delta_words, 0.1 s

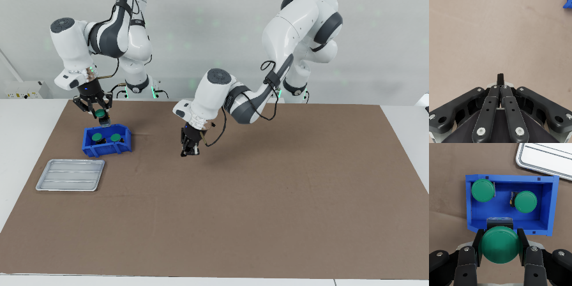R -437 708 660, 1 99 -11, -97 -2 -23, 40. L -101 748 503, -35 93 -13, -37 -1 93, 0. Camera 881, 1 80 60, 100 -1 0

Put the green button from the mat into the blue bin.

R right 8 up 6 near 4 tipnear 1 cw 1 tipright 2 close 40 L right 0 open 1
